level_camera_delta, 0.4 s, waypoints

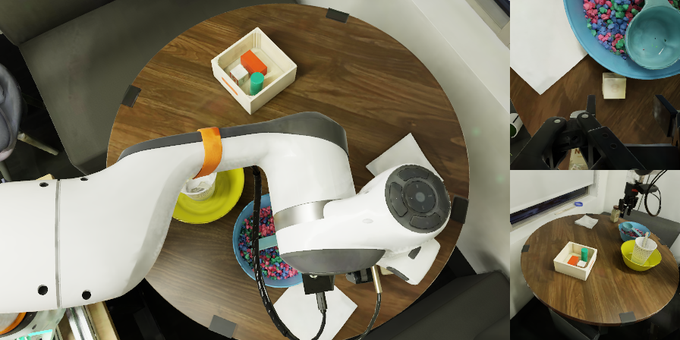R 152 727 98, -1 100 0, -13 0 99, 58. Camera 827, 0 95 31, 100 0 0

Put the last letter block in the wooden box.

R514502502500499499499
